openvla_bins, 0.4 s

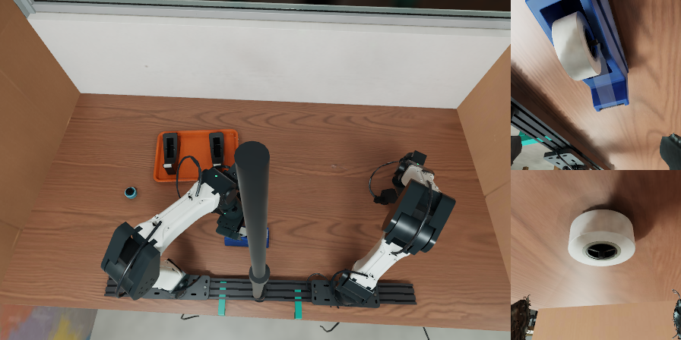R 525 139 1003, 49 58 65, 38 -81 44, 85. L -33 160 903, 32 57 76, 42 -80 42, 92. Camera 1025, 1 -47 -88

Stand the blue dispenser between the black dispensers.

128 128 128 128 128 128 234 131 129 128 128 127 127 255
